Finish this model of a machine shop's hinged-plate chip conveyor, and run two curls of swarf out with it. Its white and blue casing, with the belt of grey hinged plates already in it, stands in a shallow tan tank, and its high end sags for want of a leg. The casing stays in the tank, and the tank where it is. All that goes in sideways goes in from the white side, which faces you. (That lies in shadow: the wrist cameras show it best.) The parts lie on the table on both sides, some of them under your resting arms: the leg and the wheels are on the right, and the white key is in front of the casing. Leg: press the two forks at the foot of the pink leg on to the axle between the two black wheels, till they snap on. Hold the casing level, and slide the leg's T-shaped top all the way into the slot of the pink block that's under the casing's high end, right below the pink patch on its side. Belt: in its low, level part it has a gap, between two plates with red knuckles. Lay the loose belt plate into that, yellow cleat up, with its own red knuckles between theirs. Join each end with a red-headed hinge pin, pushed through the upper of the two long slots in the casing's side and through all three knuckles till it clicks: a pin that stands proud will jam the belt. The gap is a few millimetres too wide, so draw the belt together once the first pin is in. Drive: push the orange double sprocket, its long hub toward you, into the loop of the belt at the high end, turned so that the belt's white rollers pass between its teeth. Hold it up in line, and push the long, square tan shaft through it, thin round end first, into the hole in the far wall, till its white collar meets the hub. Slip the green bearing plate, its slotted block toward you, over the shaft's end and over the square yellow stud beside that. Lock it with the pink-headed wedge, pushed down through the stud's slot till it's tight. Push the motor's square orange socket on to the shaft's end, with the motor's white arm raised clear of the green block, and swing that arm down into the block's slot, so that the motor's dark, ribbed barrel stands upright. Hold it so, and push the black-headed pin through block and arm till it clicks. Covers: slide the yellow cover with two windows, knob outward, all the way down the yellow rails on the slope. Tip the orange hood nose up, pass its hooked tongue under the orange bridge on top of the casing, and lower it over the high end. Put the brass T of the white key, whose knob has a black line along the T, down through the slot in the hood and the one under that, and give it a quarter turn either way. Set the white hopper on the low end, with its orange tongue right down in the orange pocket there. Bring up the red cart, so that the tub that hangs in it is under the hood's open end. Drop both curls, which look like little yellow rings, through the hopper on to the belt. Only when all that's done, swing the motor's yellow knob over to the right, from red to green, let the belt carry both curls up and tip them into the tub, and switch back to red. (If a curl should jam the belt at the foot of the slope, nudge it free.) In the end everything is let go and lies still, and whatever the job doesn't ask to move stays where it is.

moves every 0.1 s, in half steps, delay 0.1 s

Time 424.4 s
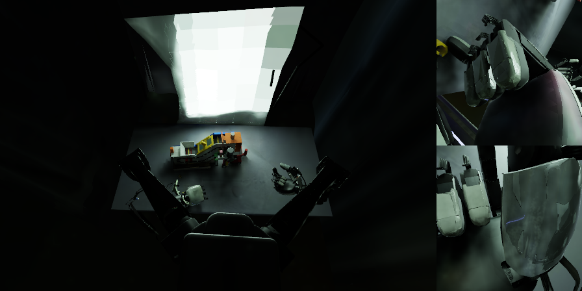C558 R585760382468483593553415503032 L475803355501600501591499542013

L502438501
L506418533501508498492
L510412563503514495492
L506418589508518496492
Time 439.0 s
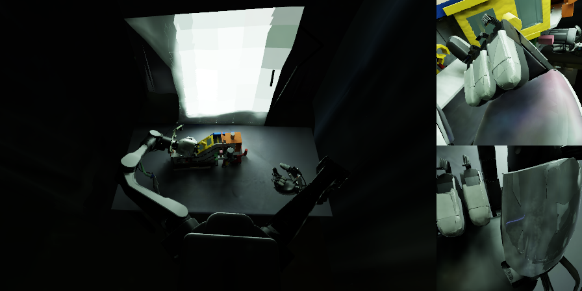C558 R584760383470483594553415502032 L469774420509594533596501471014

R425528482491520516500 L500500500500500500512
R441520483491510513500 L500500500500500500508
R440518488490512515500 L500500500500500500506
R435518491491516513500 L500500500500500500505
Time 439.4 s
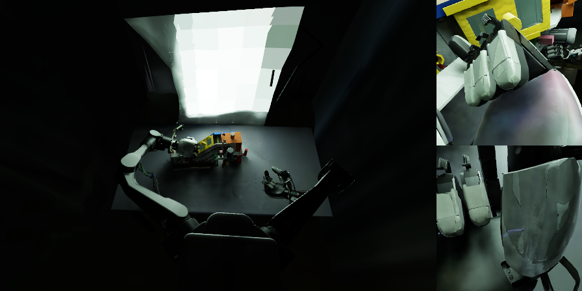C558 R574764381482486597559419499032 L470774421509594533596501471022

R420522488487518518500 L500500500500500500505
R437514485490508515500
R435512489487508515500 L498476499
R430512495485514514500 L497450498
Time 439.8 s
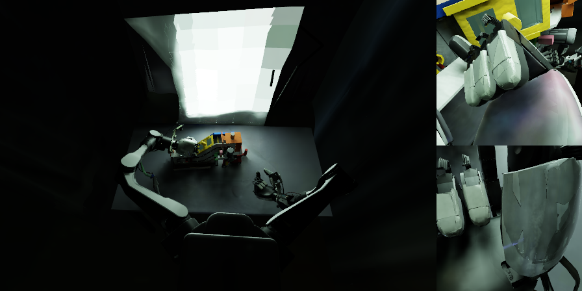C558 R564768379493491599564423498032 L470773420509594532595501470023

R423510495485514519500 L496440499
R409506490484508523500 L473450486503500500507
R411506494481510523500 L455460471502500501507
R419504497482508522500 L448466466499500502506
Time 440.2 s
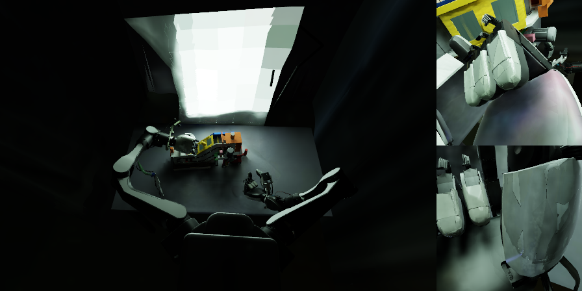C558 R552771380506503600571429498032 L466763418510594533595500470025

R419498497482506522500 L445468467500500500509
R422496499481506521500 L443472463500500500509
R421494501483506520500 L441474462500500500508
R421490506483506520500 L439474462500498500510
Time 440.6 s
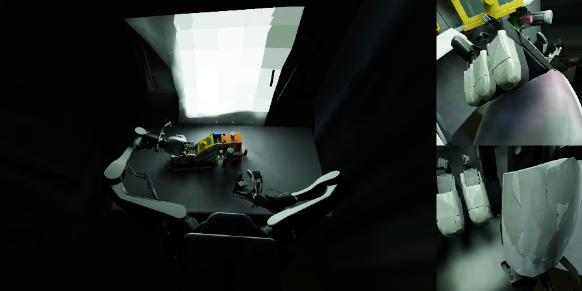C558 R540772380512517598578437501032 L455757411510594533595500470030

R422490507481506521500 L441474462499498502509
R425484509485504519500 L446476465499498502507
R444484507492500514500 L463482476500500500506
R452486513494500513500 L482494487497500500505
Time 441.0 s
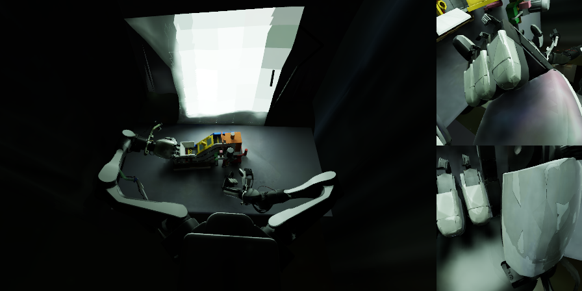C558 R529771381514529595584446504032 L445753404509594533596501470034

R461492517491504509500 L495498497
R465490519494504508500
R469488517494502508500
R474492513495500507500
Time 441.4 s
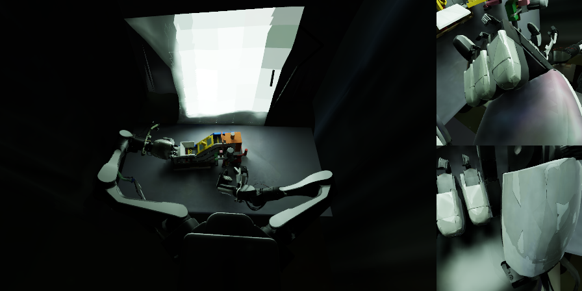C558 R523770383516537592586450505032 L445752404510594533595500470034

R480492515498500506500
R482494512498502503500
R486496510
R484496509498500503500
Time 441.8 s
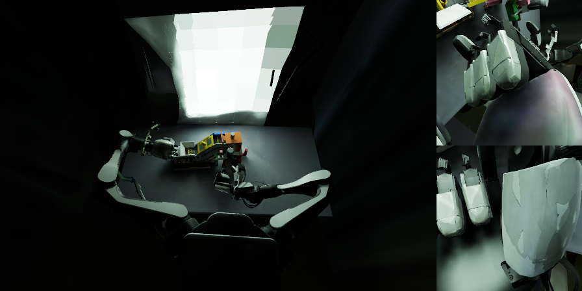C558 R521770385516539591587452506032 L445752404510594533596500470035

R485498507
R489496509498502503500
R491496506
R495496504
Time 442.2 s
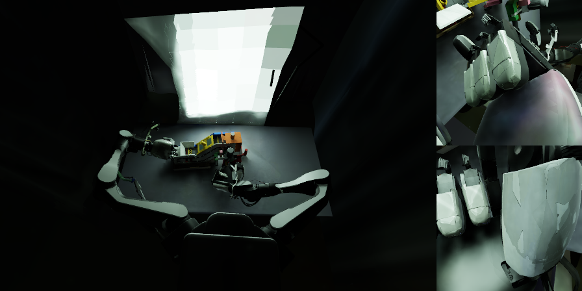C558 R519769386516541590588453506032 L445752404510594533596500470035

hold
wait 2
R501506516
R503510524
R505512528
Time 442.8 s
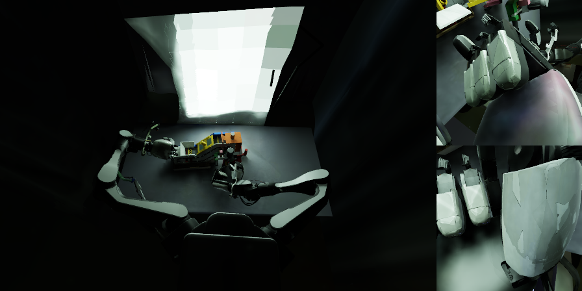C558 R519770388516541590588453506032 L445752404510594533596500470035

R506510523
R502506514
R500506510
R500506510
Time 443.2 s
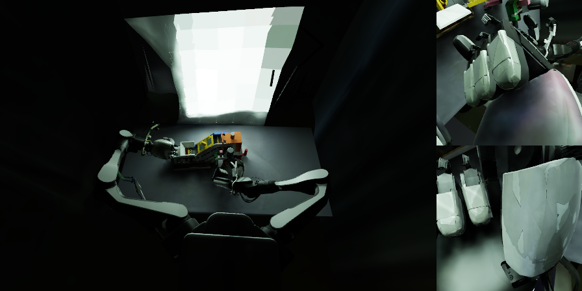C558 R520771391516541590588453505032 L445752404510594533596500470035

R501506513
R502508514
R502506514
R501504508501500498470
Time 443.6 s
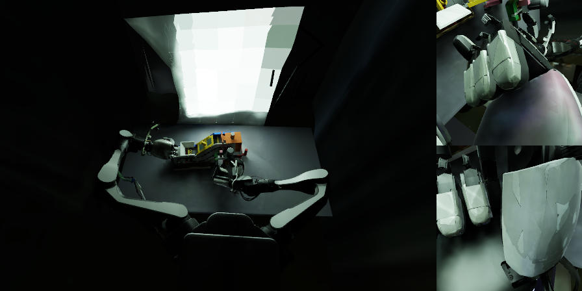C558 R520772394516541590588453506032 L445752404510594533596500470035

R499502502500500500470
R498502499500498500483
R498500499500498500492
R500500500500500500492
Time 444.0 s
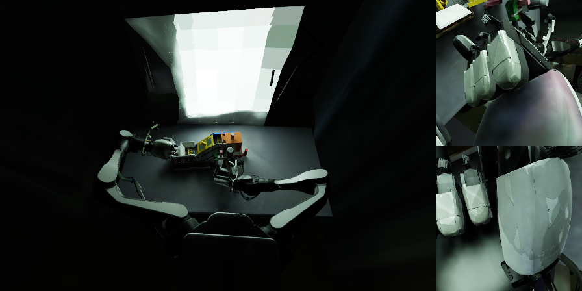C558 R520773394516540590588453506013 L445752404510594533596500470035

R498500499500500500492
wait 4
R503502500501500488492
R506502502503500475492
R509502501502502470492
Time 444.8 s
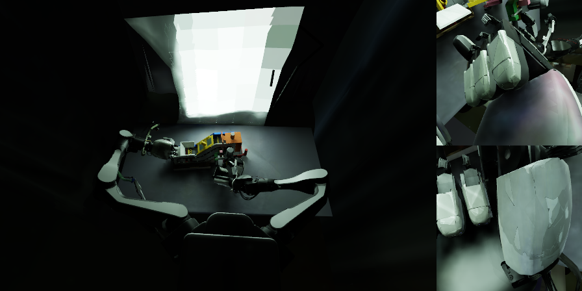C558 R521773394519538591584445506013 L445752404510594533596500470035

R507500500502504470492
R507500500503504468492
R507500500503502468492
R507500500503502468492
